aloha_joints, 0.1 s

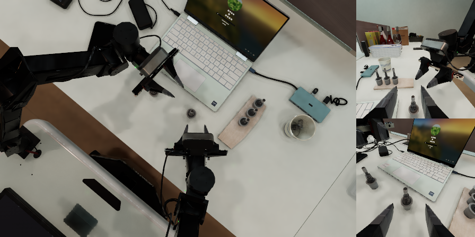R joints 23 94 31 44 -14 -6, 381 -109 100, 76 56 -34, 60 -80 1, 47. L joints -18 126 78 45 76 4, 422 -3 170, -6 -100 0, -100 6 -1, 34. Camera 294 -110 889, 10 7 -99, 62 -78 0
[-0.319, 2.204, 1.368, 0.792, 1.325, 0.064, 0.39, 0.398, 1.644, 0.543, 0.773, -0.246, -0.100, 0.53]

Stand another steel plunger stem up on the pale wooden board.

[-0.319, 2.204, 1.368, 0.792, 1.325, 0.064, 0.39, 0.427, 1.636, 0.529, 0.791, -0.209, -0.079, 0.54]
